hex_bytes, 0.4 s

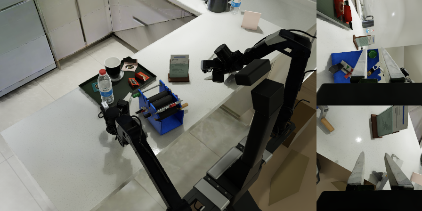R 230 967 1047, -48 71 51, 7 -55 83, 40. L -138 1024 940, 32 -5 95, 3 -100 -6, 28. Camera 1148, 0 75 66, 100 0 0

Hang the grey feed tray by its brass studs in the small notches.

5EA88C7A76A9621979994800800800800800800B68
